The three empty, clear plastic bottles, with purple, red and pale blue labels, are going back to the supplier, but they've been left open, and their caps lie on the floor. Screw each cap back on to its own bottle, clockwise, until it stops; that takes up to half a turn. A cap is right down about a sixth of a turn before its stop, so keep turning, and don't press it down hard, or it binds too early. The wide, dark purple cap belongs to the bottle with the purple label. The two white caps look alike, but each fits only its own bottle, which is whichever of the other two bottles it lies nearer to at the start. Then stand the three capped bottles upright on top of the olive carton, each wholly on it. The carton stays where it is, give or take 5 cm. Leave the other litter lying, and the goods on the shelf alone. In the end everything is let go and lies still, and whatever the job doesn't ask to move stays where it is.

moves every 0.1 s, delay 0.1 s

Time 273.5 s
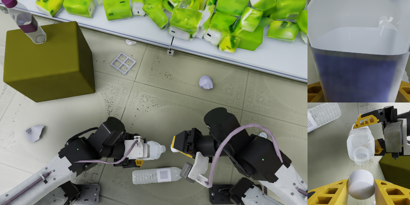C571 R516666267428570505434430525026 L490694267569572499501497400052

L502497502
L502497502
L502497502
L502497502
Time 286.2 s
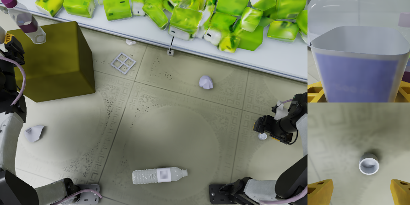C571 R611715289497600502591504460063 L381642350467499595595499533052

R507501497498498498500 L494531497496497498490
R507501498498499498500 L494525497496498499490
R507501498 L494520497497498499490
R506500499 L495518497497498499490
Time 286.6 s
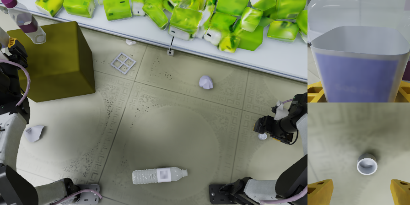C571 R611715289497600501592503460063 L380646350467499594594498533052

R504499500 L496518497497498499490
R503498501 L496517497497498499490
R502498502 L496518497497498499490
L496517497497498499490
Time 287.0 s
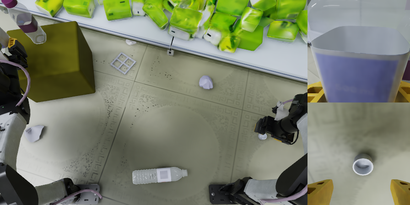C571 R612715288499600500592501461063 L380646349467500594594498533052

L496514497497499499490
L497507498
L498502499
hold
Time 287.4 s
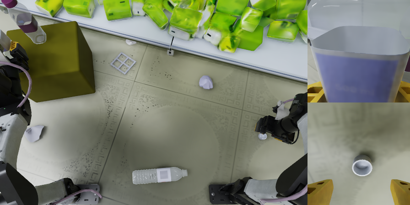C571 R613715289499600500592501461063 L379650349465502594594498535052

hold
L500501500500500500539
L500501500500500500539
L500501500500500500528
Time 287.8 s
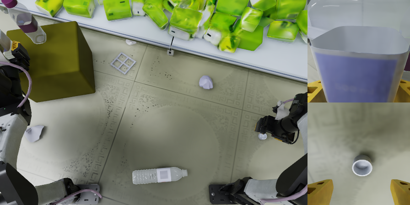C571 R613715289499600500592501461063 L379650349465502594594498535089

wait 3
R500502500 L502496496
R500505500 L504491492
R500512499 L508481480498500499500
R500518499 L513467468497500499500
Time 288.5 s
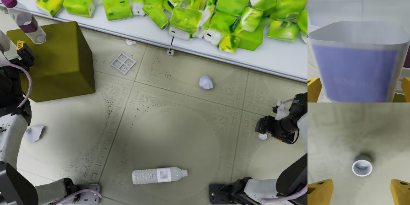C571 R613716289499600501592501461063 L379652347465508593594498535089

R498523496 L522457457499503500500
R495527491497499502500 L529454452500506500500
R494523491497499502500 L543469456500515499500
R495518491 L555484461500524499500
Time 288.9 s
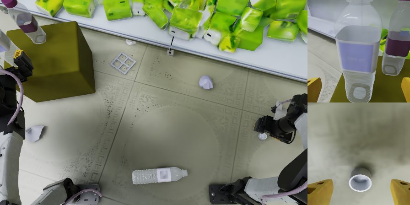C571 R614721290500600501592501461063 L387643332468514594595498532089

R495512492 L569501467501533498494
R495508493 L578512469501539498494
R495507493 L584515470502543499493
R495507493 L587514468503545499495
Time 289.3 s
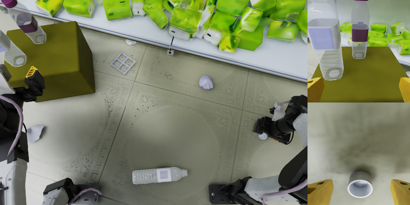C571 R614723290499600501592501461063 L405646321498514599600493503082

R495507493 L590513466503547500494
R495507493 L590512464504547500500
R496505495 L589512462505547500494
R498503498 L587513461505546499500
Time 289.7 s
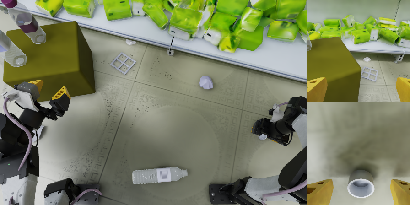C571 R613724288499600500592501461063 L431652311541511590591491460074

L584513459505545499494
L581514458505544499500
L579514457504543499500
L576515457504543498500
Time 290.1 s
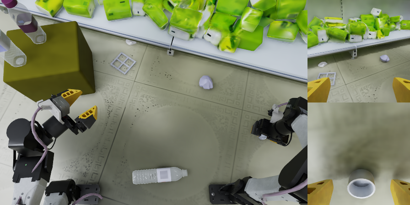C571 R613724288498600500592501461063 L457656300577505563563494423069

L574517458503542498500
L571521458500541499500
L564519459499537499500
L557517460500533499500
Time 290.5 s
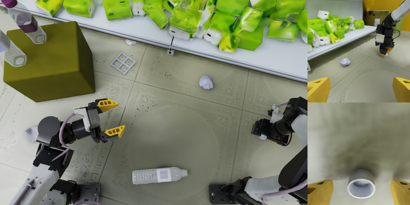C571 R613724288498600500592501461063 L481663289597502524524497403069

L540512468500525500500
L527509475500519500500
L514500484501511499500
L508496489501507499500
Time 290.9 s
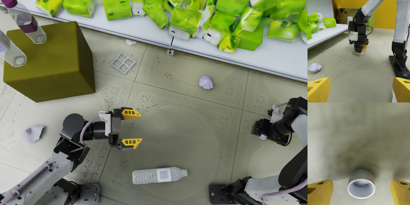C571 R613724288498600500592501461063 L491668282600501504504497400069

L504494492501505499500
L503494493501504499500
L503495493501504499500
L503495494501504500500
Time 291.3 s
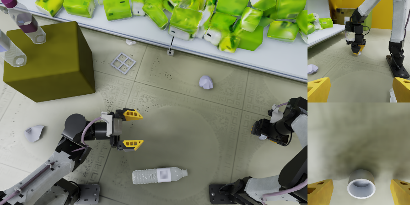C571 R613724288498600500592501461063 L492667281600501503503496400069

L503495495501503500500
L502495497
L501493499503501499500
L501493500
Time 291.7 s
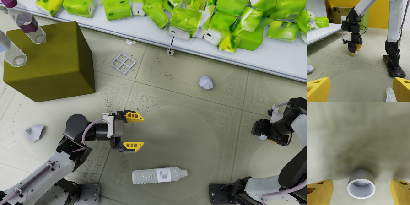C571 R613724288498600500592501461063 L492668280600502500500495400069

L501494501
L500495501
L500498500
hold
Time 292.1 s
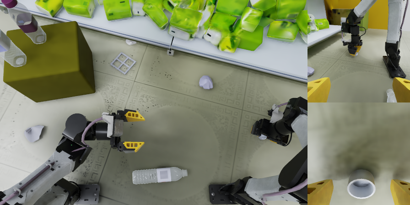C571 R613724288498600500592501461063 L492666280600501500500497400069

hold
hold
hold
hold
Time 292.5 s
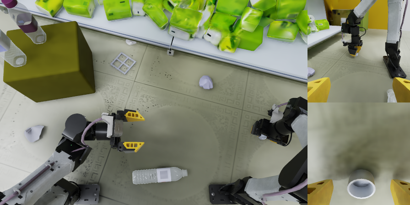C571 R613724288498600500592501461063 L492666280600501500500498400069

hold
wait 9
R500500500500500500460
R500500500500500500460
R500499500500500500472
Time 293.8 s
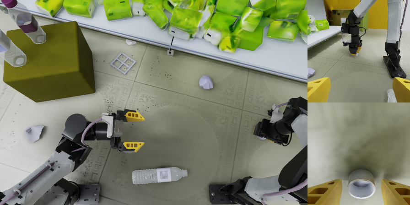C571 R613724288498600500592501461027 L492666280600501500500498400069

R500500500500500500487
R500500500500500500488
R500500500500500500488
R501494501501500500490
R502489503502500499490
R500477506503497500490
R498465510506493501490
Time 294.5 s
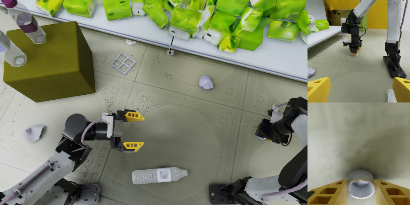C571 R612724287497600498592502461027 L492666280600501500500498400069

R488456514511484504490
R478453516516475508490
R463458512518466513490
R452462511521458517490
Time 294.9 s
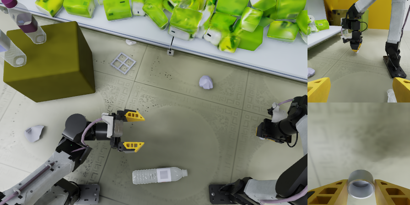C571 R606714287489599503597512479027 L492666280600501500500498400069

R445464510524454518490
R442466508526453519490
R439468505528452519490
R437470501528452519490
